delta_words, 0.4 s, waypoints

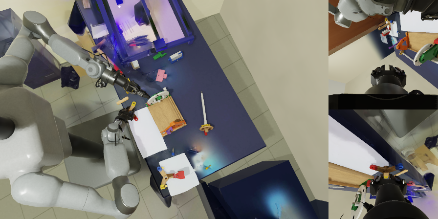R -198 1324 354, 24 71 66, -93 -2 35, 26. L -79 1026 331, 86 20 -47, 11 83 55, 22. Camera 1344, 0 97 25, 100 0 0

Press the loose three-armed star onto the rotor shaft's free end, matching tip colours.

R right 12 up 86 near 1 tipaway 17 ccw 2 tipleft 17 close 26 L right 0 tipaway 0
